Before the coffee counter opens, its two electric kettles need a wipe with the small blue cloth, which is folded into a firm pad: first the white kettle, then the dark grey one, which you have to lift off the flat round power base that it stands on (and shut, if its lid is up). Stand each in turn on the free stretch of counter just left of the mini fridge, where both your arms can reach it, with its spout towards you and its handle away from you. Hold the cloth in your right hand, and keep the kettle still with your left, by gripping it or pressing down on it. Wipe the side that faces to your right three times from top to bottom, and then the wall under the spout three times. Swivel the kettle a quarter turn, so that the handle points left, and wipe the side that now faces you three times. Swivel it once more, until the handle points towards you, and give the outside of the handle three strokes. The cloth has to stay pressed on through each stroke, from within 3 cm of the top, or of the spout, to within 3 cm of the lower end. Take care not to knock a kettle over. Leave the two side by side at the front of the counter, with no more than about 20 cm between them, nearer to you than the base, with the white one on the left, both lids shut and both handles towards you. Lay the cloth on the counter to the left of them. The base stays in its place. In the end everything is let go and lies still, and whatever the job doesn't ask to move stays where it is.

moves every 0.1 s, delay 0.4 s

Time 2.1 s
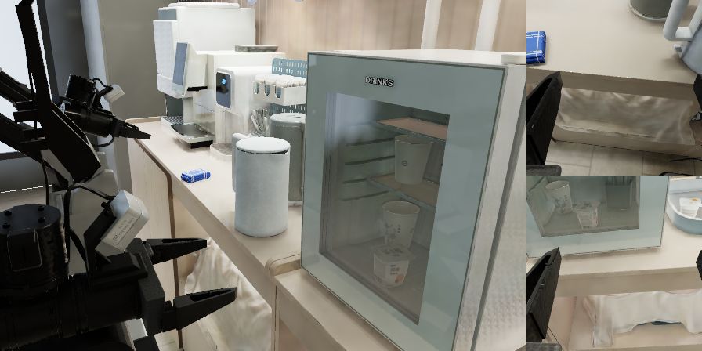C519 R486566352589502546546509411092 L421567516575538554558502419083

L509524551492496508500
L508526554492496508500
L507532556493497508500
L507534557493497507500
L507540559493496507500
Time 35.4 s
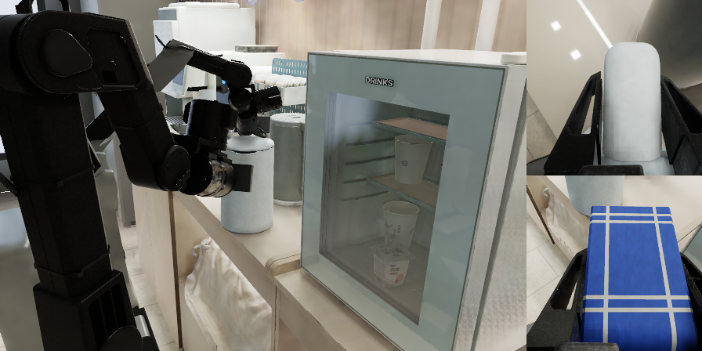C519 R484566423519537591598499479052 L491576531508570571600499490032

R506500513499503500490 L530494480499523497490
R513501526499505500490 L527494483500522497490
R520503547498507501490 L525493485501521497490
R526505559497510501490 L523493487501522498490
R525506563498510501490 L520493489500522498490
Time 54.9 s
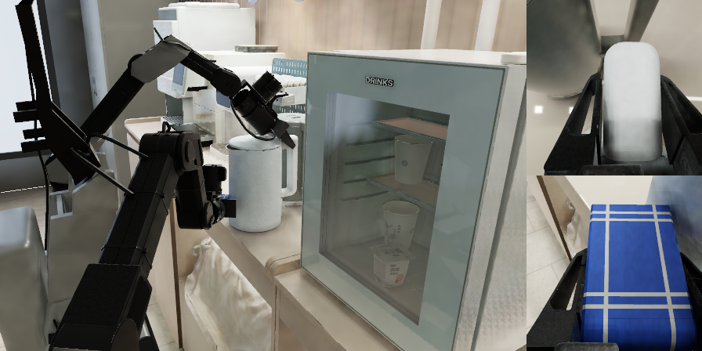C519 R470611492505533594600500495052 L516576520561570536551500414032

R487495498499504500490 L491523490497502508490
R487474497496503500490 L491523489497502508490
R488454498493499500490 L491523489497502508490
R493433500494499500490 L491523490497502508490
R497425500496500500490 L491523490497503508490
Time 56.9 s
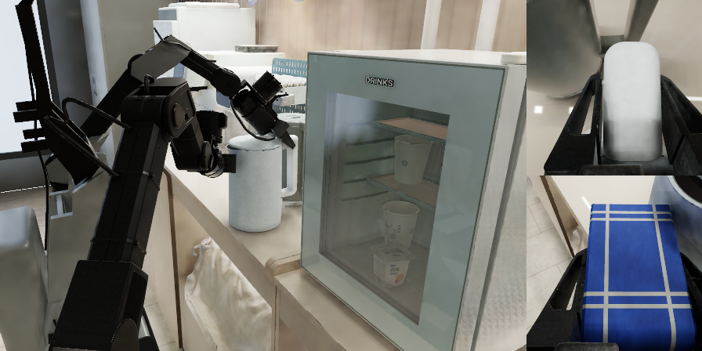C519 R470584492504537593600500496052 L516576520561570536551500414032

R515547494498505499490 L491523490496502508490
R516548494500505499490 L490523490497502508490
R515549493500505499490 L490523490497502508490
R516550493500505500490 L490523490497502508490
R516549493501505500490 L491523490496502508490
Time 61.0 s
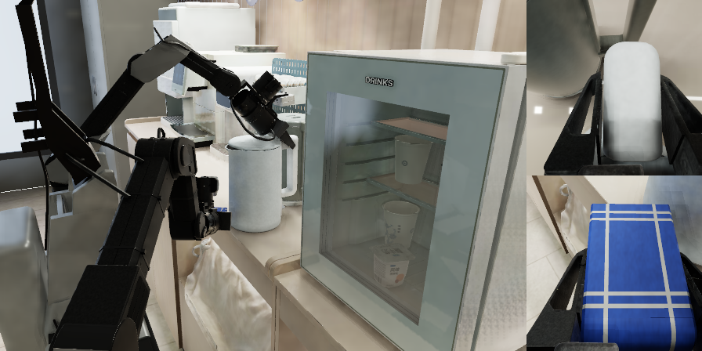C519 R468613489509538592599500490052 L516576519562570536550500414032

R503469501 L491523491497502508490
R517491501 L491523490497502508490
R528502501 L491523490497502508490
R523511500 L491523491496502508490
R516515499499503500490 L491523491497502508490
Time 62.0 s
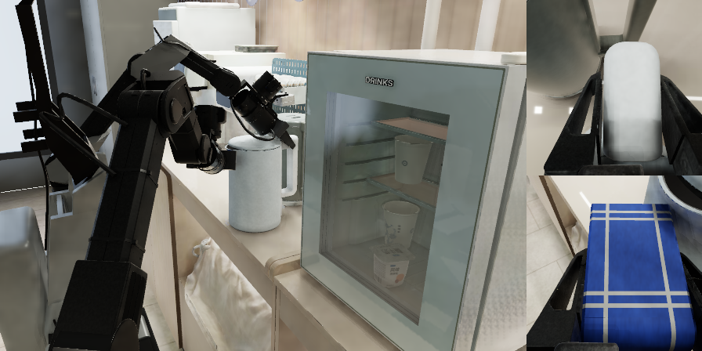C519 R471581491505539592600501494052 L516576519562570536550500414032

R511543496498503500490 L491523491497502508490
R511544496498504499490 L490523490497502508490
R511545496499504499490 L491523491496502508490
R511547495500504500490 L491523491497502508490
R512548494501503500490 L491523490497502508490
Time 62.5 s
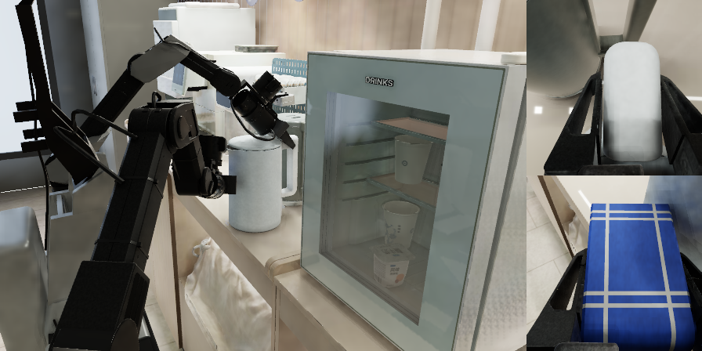C519 R471597491505538592600500495052 L516576519562570536550500414032

R511548494501503499490 L490523491496502508490
R511547494501504499490 L490523491496502508490
R511536495501504499490 L490523491497502508490
R510525496500503500490 L490523491497502508490
R497503498 L490523491497502508490
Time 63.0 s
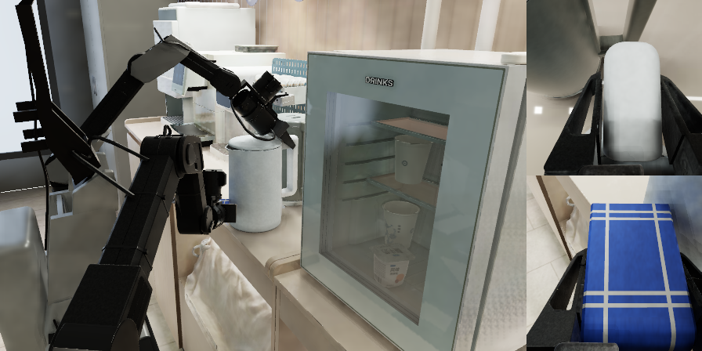C519 R471614491505534594600500494052 L517576519562570536550500414032

R483489499499503500490 L490523491496502508490
R483470498496502500490 L490523491496502508490
R486454499493499501490 L491523491497501508490
R493435500494499501490 L491523491497501508490
R497427500495499500490 L490523491497501508490
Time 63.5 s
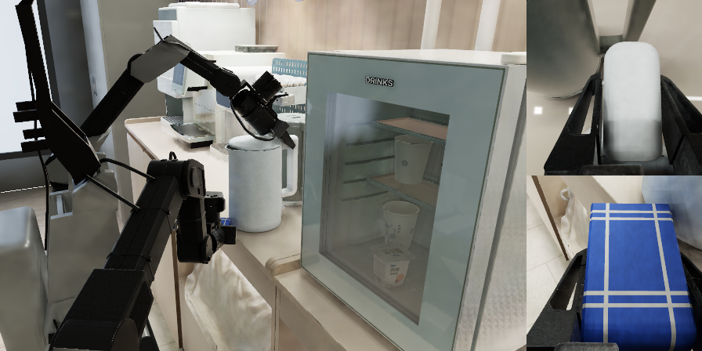C519 R471624490509532594600500491052 L517576519562570536550500413032

R500428500 L491523491497502508490
R502431500 L491523491497502508490
R504451501 L491523491497501508490
R505468502 L491523491497501508490
R517490502 L491523491497502508490
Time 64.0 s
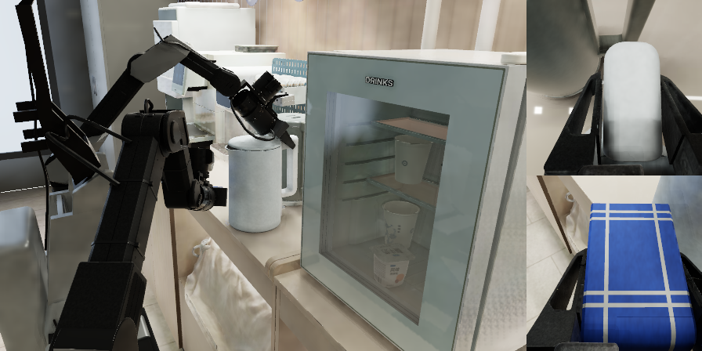C519 R466598489509540591600500490052 L516576519562570536550500413032

R529502501 L491523491497502508490
R524512500 L491523491497502508490
R517515499499503500490 L491523491497502508490
R513523498500504499490 L491523491496502508490
R514535498499504499490 L491523491497502508490
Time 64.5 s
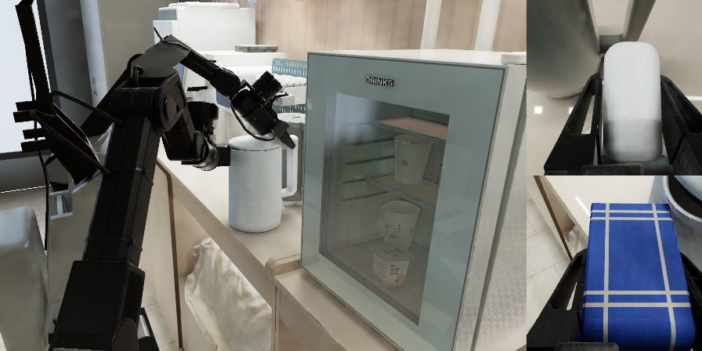C519 R469579491507539592600500492052 L516576519562570536550500414032

R514545497497504499490 L491523491497502508490
R514549495496504500490 L491523491497502508490
R513547495497504500490 L491523491497502508490
R513546495497504500490 L491523491497502508490
R512546495498504500490 L491523491496502508490
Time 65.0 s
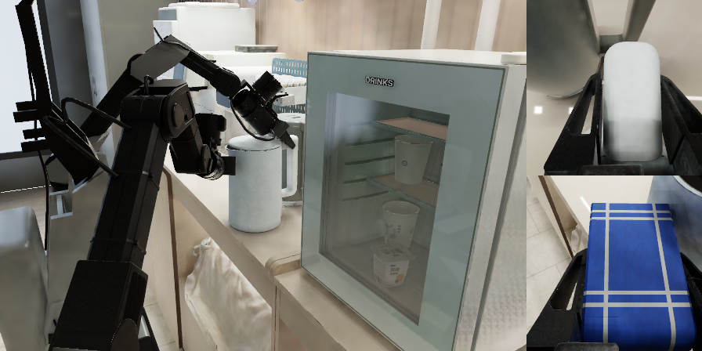C519 R470586492505538593600500495052 L516576519562570536550500414032

R512547495499504500490 L491523491496502508490
R512548494500504499490 L491523491497502508490
R512548494500504499490 L490523491497502508490
R512548494501504499490 L490523491497502508490
R512548494501504499490 L491523491497502508490
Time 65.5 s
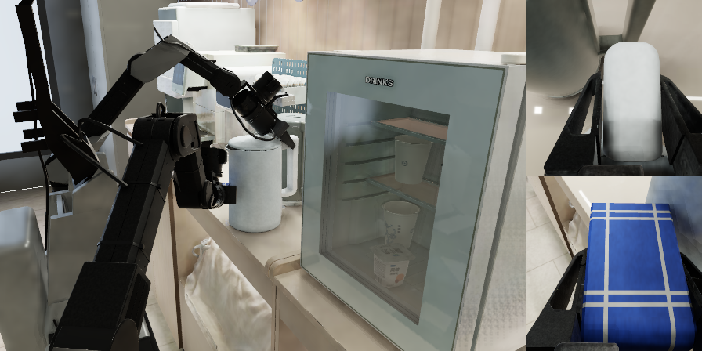C519 R471603492505537593600500495052 L517576519562570536550500414032

R512538494500504500490 L490523491496502508490
R512527495499504500490 L490523491496502508490
R497502498500503500490 L490523491497502508490
R483489499499503500490 L490523491497502508490
R485490499 L490523491497502508490
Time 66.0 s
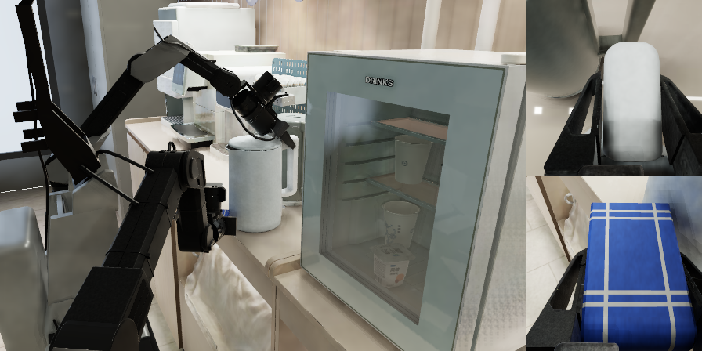C519 R471622490505533594600499494052 L517576519562570536550500413032

R490494500 L491523492497501508490
R497503499 L491523492496501508490
R499507498 L491523492496501508490
R499507498 L491523492497501508490
R499507498 L491523492497501508490
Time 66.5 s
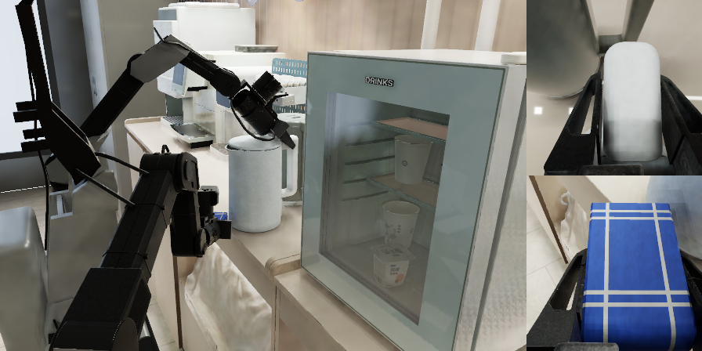C519 R468620490509531595600499490052 L516576519562570536550500413032

R499507498 L491523492497502508490
R499507498 L491523492497502508490
R500505499 L491523492497501508490
R500502499 L491523492497501508490
L491523492497502508490
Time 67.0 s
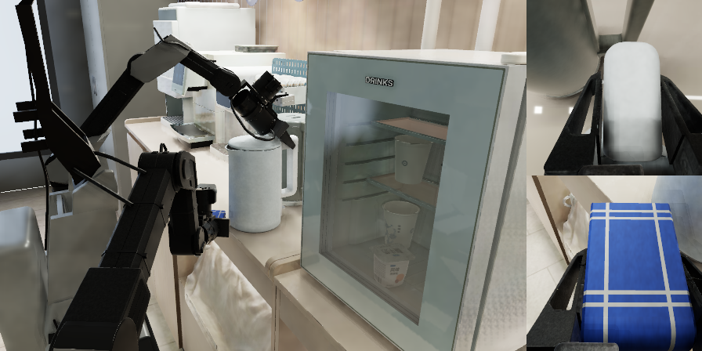C519 R467620490509531595600499491052 L516576519562570536550500413032

L491523492497502508490
L491523492497502508490
R492494495 L496510495498501504490
R485488489 L501497499500500499490
R478472484 L500494497499497498490
R472458483 L499492495498493497490
R489445486501498501490 L496494497498488498490
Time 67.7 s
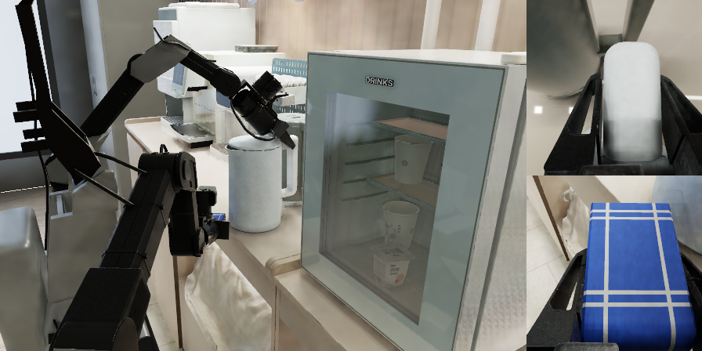C519 R468622489509533594600499490052 L516576519562570536550500413032

R507440489499497501490 L493495497498484498490
R521437489498500500490 L492495498499483498490
R524436488498503500490 L492495499499483498490
R520439487 L490495502499483499490
R520439486499501499490 L489495504499483499490
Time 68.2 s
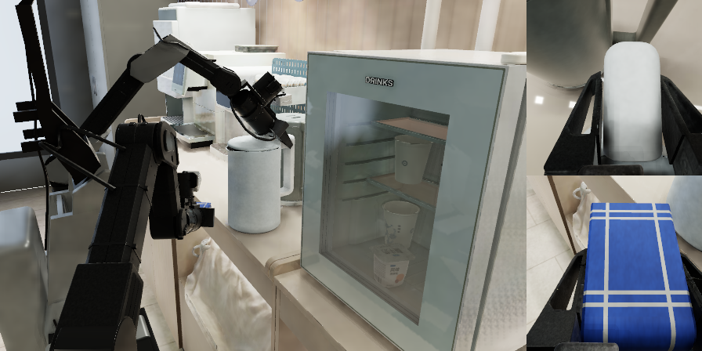C519 R460608482507536593600500492052 L514576521555570545563500423032

R519451490501502499490 L486496507500482499490
R515463495 L485496509501482499490
R507485498 L483496511501482500490
R503496499 L481496513501482500490
L478496515501482500490
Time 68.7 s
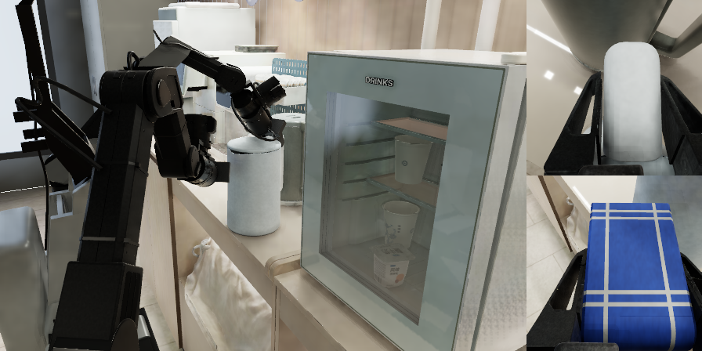C519 R470580475510540591599500489052 L506576524537571561586500449032

L475496519501481500490
L479497517501485500490
L485497514500490500490
L493500504499496500490
L499503498497500500490
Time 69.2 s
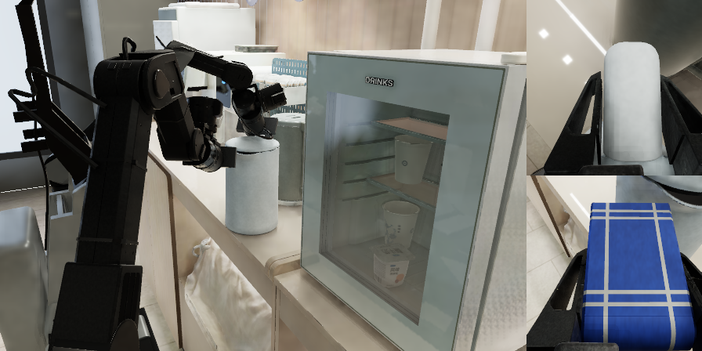C519 R473574474511539591599500488052 L496576530514570570598500480032

L500503497498501500523
L500502498498500500523
L499501498499500500519
hold
L500501498
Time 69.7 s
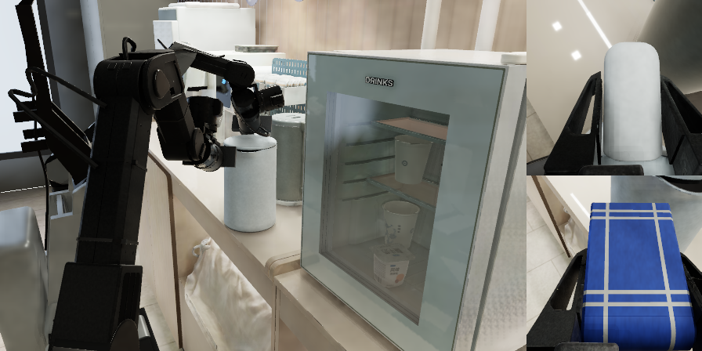C519 R473573474511539592599500488052 L492576533507570571600499492033

hold
hold
hold
hold
hold
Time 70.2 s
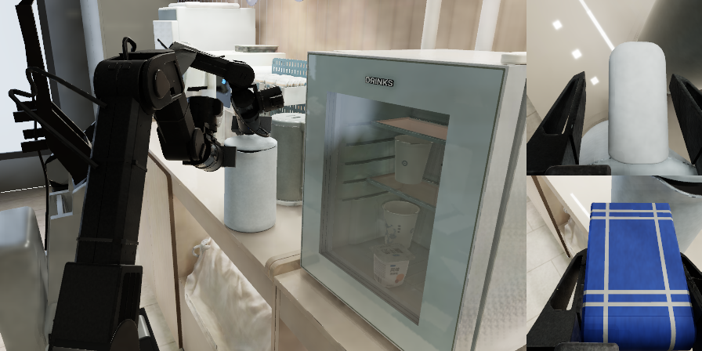C519 R473573475511539592599500488052 L492576533506571571600499492054

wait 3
L500496499
L500491497502500500500
L501482495505500499500
L501477492506500500500
L501479492504502500500
L502484495502505499500
L501489499499508500500
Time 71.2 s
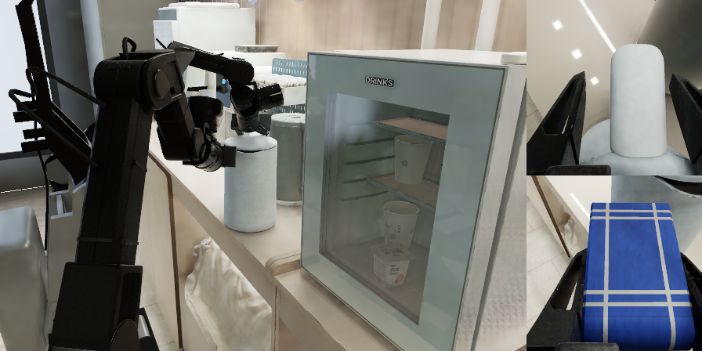C519 R473573475511539592599500488052 L491574533506570571600499492054

L499490501497509500500
L497490504496510500485
L496491507496512501485
L494490509496514500492
L492490510496515499500
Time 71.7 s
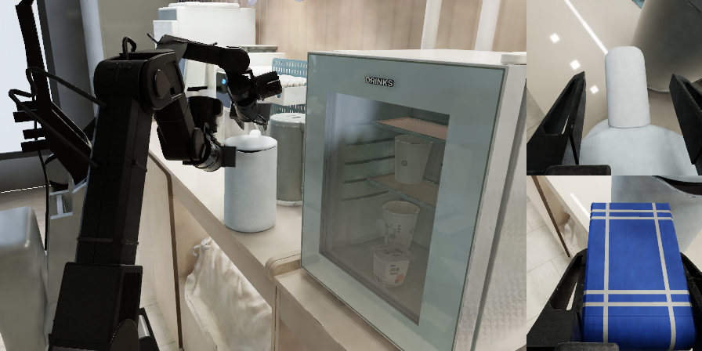C519 R473573474511539592599500488052 L492566530512567573599500483054

L489491513496515499500
L487493514497516498500
L484496514498517497500
L481498513498517496500
L480502512499517495500
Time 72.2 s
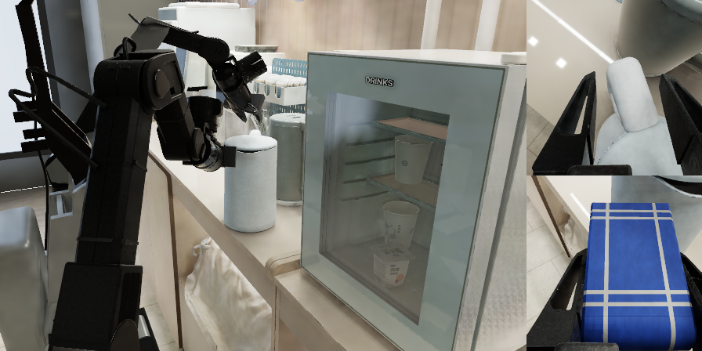C519 R473573474511539592599500488052 L491561532530573562590498457040

L479505511500518495500
L479510509501518495500
L480512508502518495500
L483517506502517495500
L486520506502517494500
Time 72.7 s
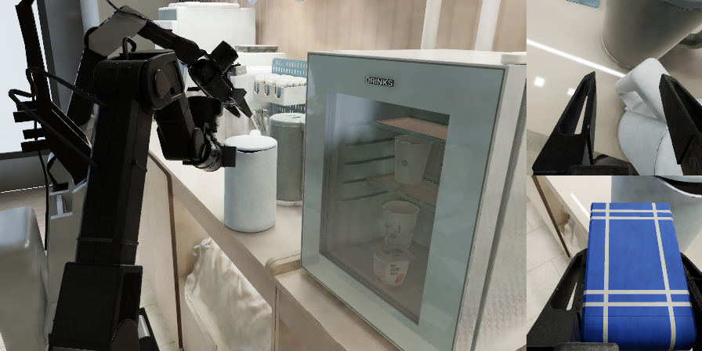C519 R473573474511539592599500488052 L484560537554571544570491429040

L491524504502517494500
L494527504502515494500
L498531502502514495500
L501533500502513495500
L503531499503512494500
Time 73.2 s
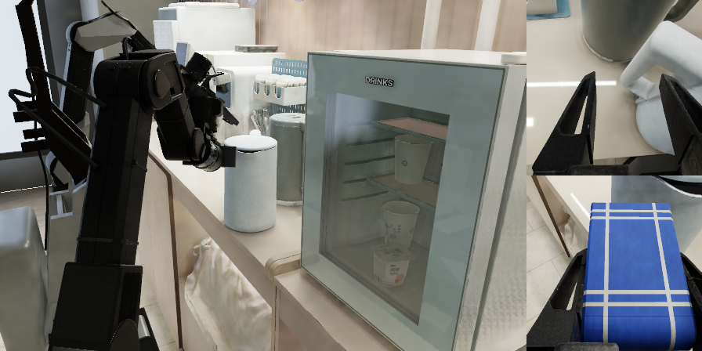C519 R473573474511539592599500488052 L478566539575562524539489408040

L504530498503512494500
L505528497503511494500
L506527497503510494500
L507523497503509494500
L507521497503508494500
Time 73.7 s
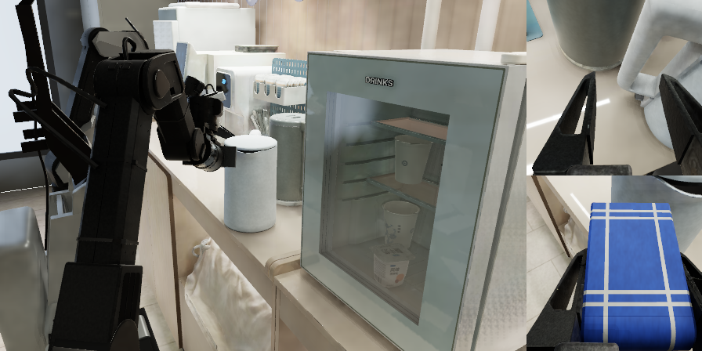C519 R473573474511539592599500488052 L479578538586551507512492401040

L506515498502506495500
L504512499501504496500
L502506501501502498500
L500504501
L499502501
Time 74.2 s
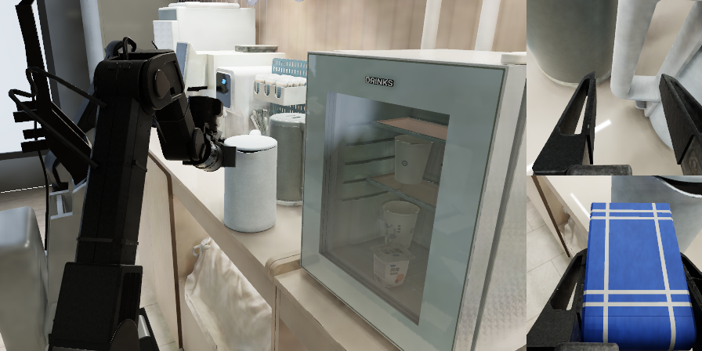C519 R473573474511539592599500488052 L483587536592540494494499400040

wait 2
L513506500
L526511500500501500500
L528513497
L524511496
L518508497
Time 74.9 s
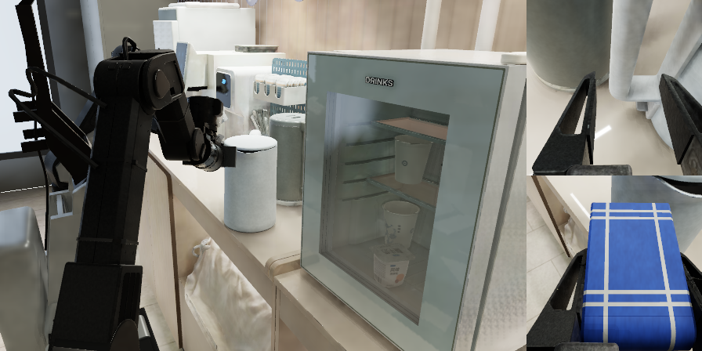C519 R473573474511539592599500488052 L484589536592537492491500400040

L516507497
L511506498
L508505498
L504503499
L502502499
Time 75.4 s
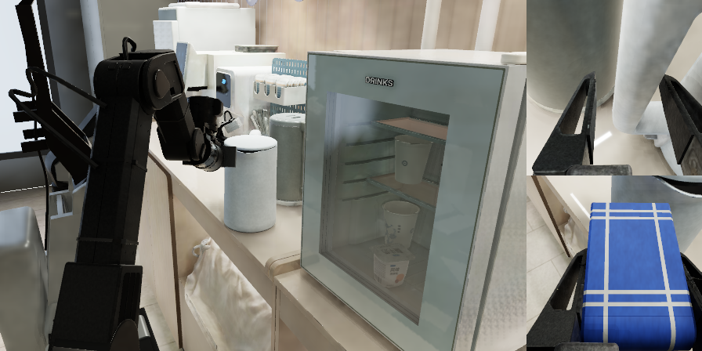C519 R473573474511539592599500488052 L494593536592537491490500400040

L501502500500500500460
L501502500500500500460
L501502501500499501474
L501501500500500501476
L501501500500500501476
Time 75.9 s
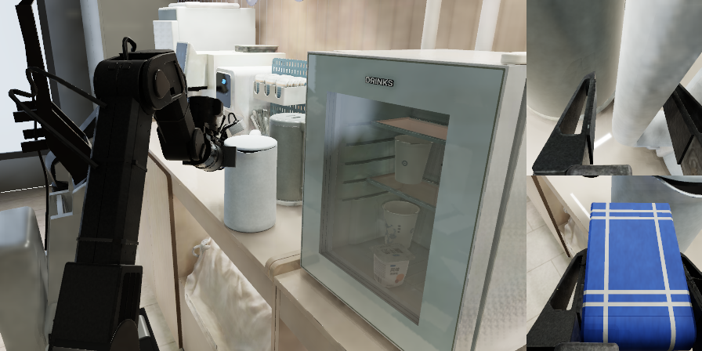C519 R473573474511539592599500488052 L497595535592537490490500401033

L500502500499499501476
L499496501499495499490
L499490502500491497490
L495490500501486497490
L492490499501482497490
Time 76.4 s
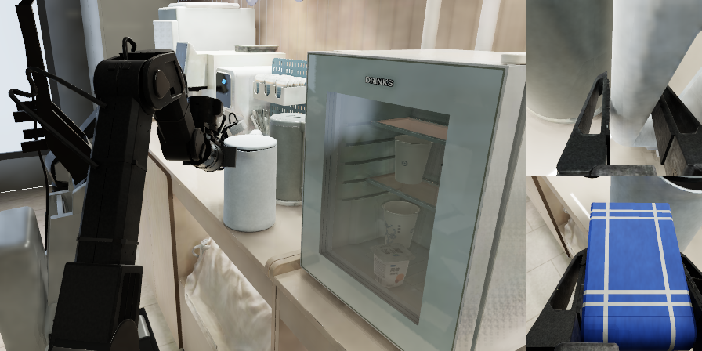C519 R473573474511539592599500488052 L497595535592537490489501401024

L492490496501481497490
L492490494500481497490
L492490492500482496490
L492490490500482496490
L492492487499483497490
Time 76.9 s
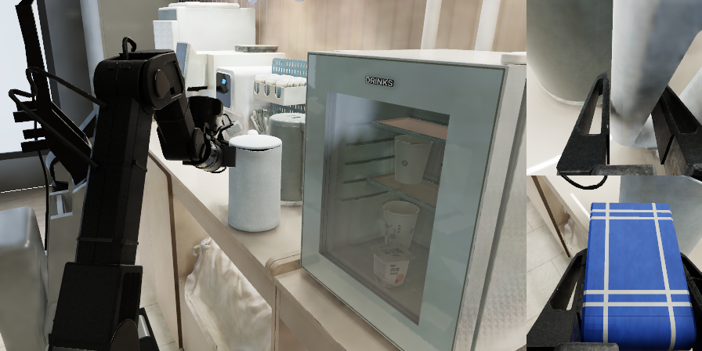C519 R473573474511539592599500488052 L494595536592537512513500401024

L492493484499485497490
L488496481499485498490
L484498479499485499490
L487499480499490500490
L490499483499495500490
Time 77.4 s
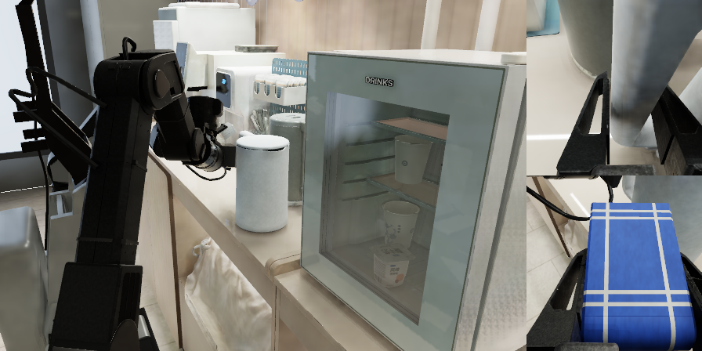C519 R473573474511539592599500488052 L488595534582537544547500412024

L495501491
L499503495499500500490
L501502497499500500516
L501501497499500499516
L501502498499500500513
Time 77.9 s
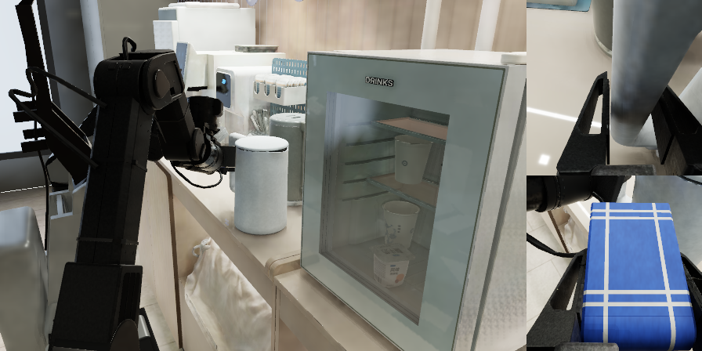C519 R473573474511539592599500488052 L481595528570537561565501424024

L500501499
hold
hold
hold
hold
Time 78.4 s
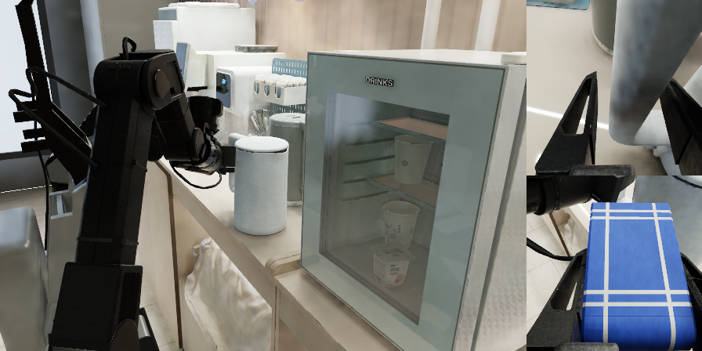C519 R473573474511539592599500488052 L481595527570537561566500424038

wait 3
L496498496
L492496493
L486492488499500501500
L482489485
L480487483499501502500
L480489482
L487491489498502503500
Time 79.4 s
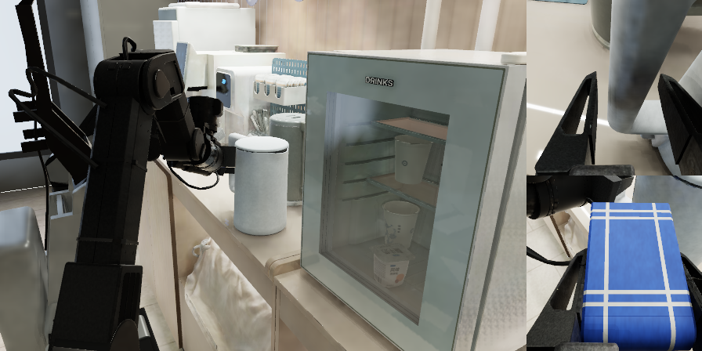C519 R473573474511539592599500488052 L479595525570539560565500424038

L494496495498504506500
L497497501498504507516
L499496502498504506516
L498496502498504507509
L498496502498505507500
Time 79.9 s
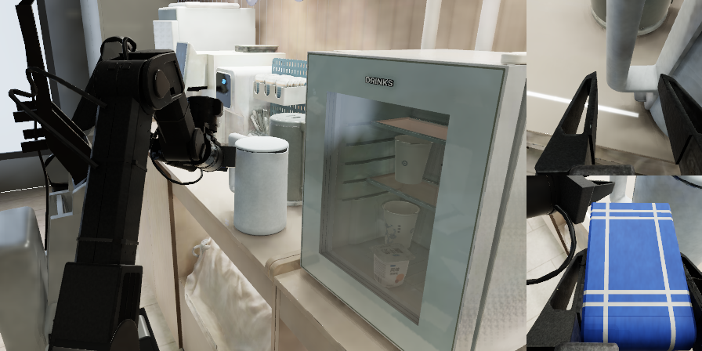C519 R473573474511539592599500488052 L471591517569544557563501423038

L498495504498505507500
L498495505498504508500
L498494505498505508500
L499493505498506508500
L498492506498507508500
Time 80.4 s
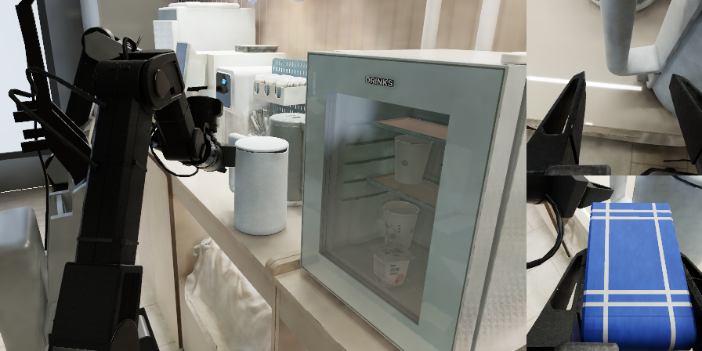C519 R473573474511539592599500488052 L469591517567557548555506417054

L499490506498507507500
L500488508498508506500
L501487508498510506500
L501484510498511505500
L501481510497512504500
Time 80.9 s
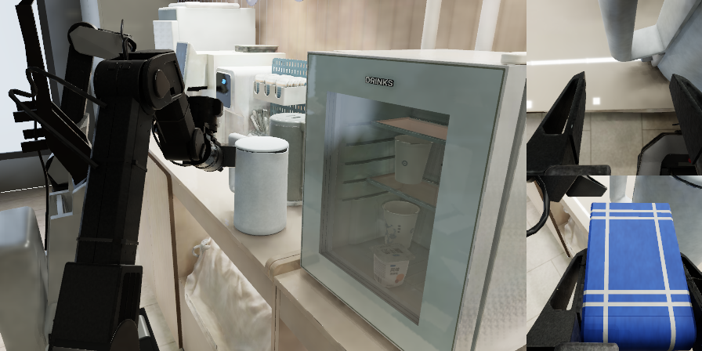C519 R473573474511539592599500488052 L468590518561570538543510410054

L502478511497514503500
L502477511497515501500
L502475512497515499500
L500476512497516499500
L500476511497517497500
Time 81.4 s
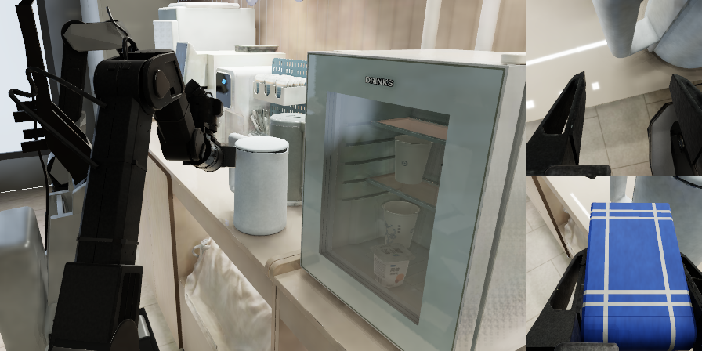C519 R473573474511539592599500488052 L468584520559578520520509403054

L500478510496517496500
L501479509496517496500
L503479509497517495500
L507480507497517494500
L510482504497516494500
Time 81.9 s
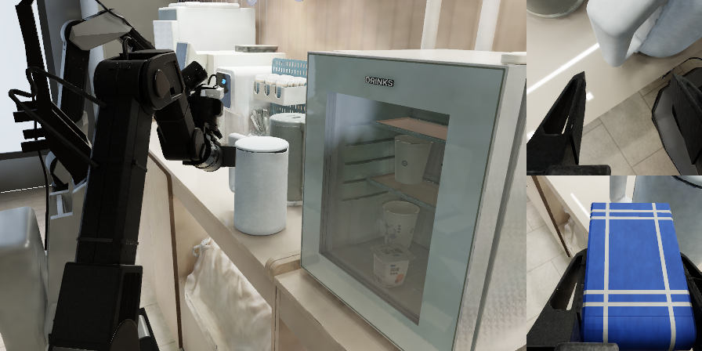C519 R473573474511539592599500488052 L468572522563577495487504401054

L514488501497516496500
L516492499497515497500
L518498497497514497500
L519501494498514498500
L518504492498513498500
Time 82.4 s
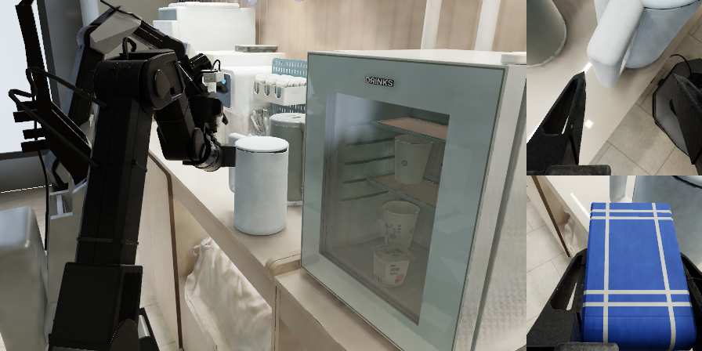C519 R473573474511539592599500488052 L470563523564570469456501410054

L517506492498513498500
L514508494498511498500
L513509495498510499500
L508507497498508499500
L506505499498505499500
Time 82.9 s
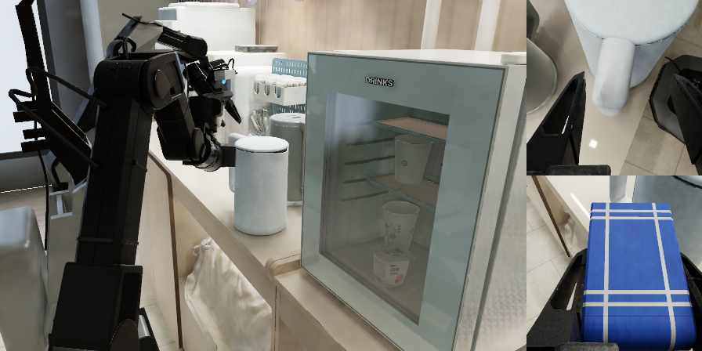C519 R473573474511539592599500488052 L478562520557566451435500424054

L503503500
hold
hold
hold
hold
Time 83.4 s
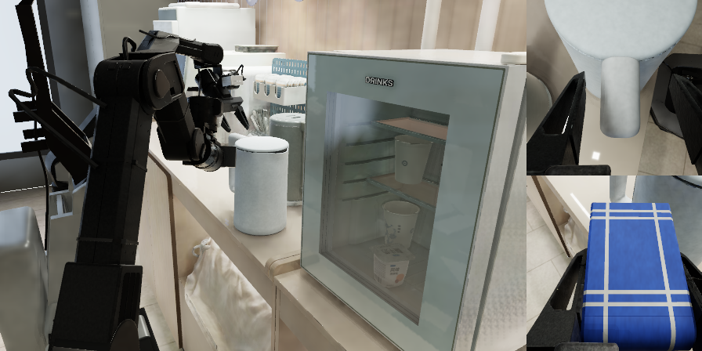C519 R473573474511539592599500488052 L482565518551563442425499434054

L502503501501501500500
L504506502502501501500
L504512500503501502500
L503515498503500502500
L502516497503500503500
L501516496503500503500
L501512497502500502500
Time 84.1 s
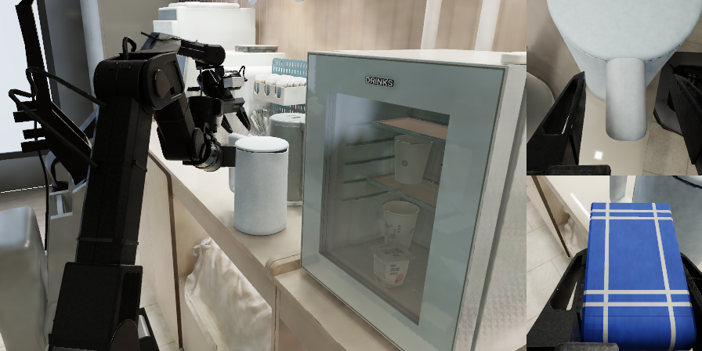C519 R473573474511539592599500488052 L483566519550564442424501435054

L500509498502500502500
L500504500
hold
R496500508499498500490 L500500500500500500460
R492500516498495500490 L500500500500500500460
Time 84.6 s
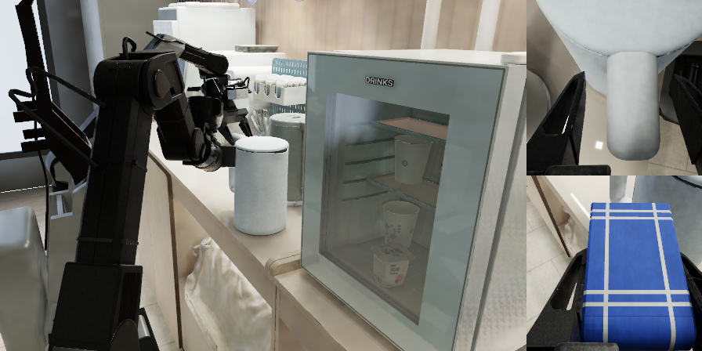C519 R473573474511539592599500488052 L484574517547569445424500435054

R490500519499494500490 L500500500500500500460
R491501518499494500490 L500500501500500500468
R494501511499496500490 L497507499500500503468
R497501504 L494513498499500507468
R498502500 L494512498499500506490
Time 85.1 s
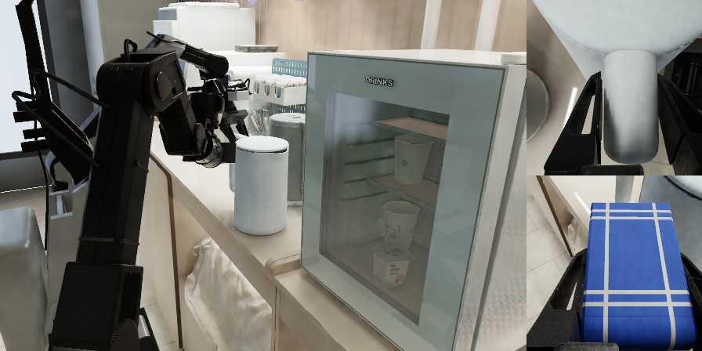C519 R472572478508539592600500492052 L484574517547569445424500435032

R498501500 L495511498499500505490
R498501500 L495511498499500505490
R498501500 L495511498499500505490
R498501500 L495511498499500505490
R498502500 L495511498499500505490
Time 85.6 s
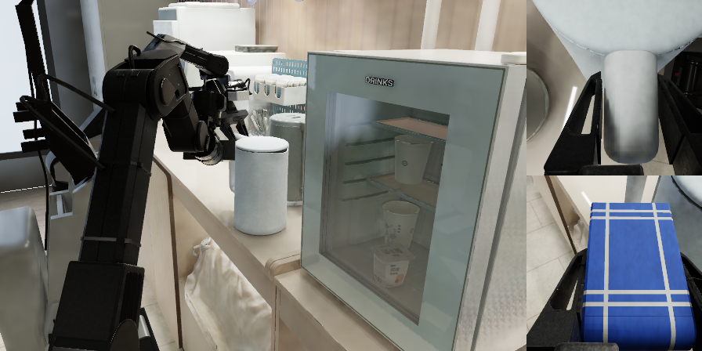C519 R471572482504540592600500496052 L484575517547570445424500435032

R498501500 L495511498499500505490
L495511498499500505490
L495511498499500505490
R520501508 L495511498499500505490
R541501515 L495511498499500505490
R538507511 L495511498499500505490
R520513503 L495511498499500505490
R509525500499503499490 L495511498499501505490
R509536499499503500490 L495511498499501505490
